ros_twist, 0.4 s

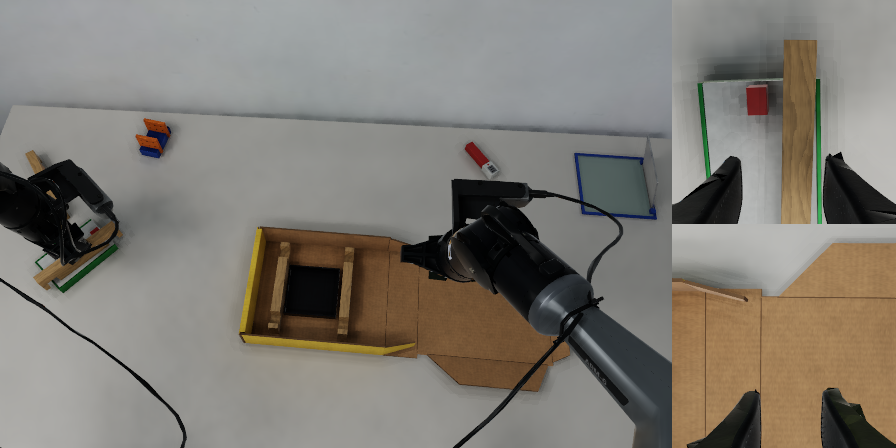R 320 -163 133, 33 1 -95, 1 -100 -1, 25. L 351 378 66, 13 -10 -99, -67 -74 -1, 35. Camera 14 -31 821, 45 3 -89, 6 -100 0

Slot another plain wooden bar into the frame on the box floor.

right_twist: {linear: {x: 0.000, y: 0.000, z: 0.000}, angular: {x: 0.00, y: 0.00, z: 0.00}}
right_gripper: {position: 0.026}
left_twist: {linear: {x: 0.001, y: -0.002, z: -0.030}, angular: {x: 0.00, y: 0.00, z: 0.00}}
left_gripper: {position: 0.034}
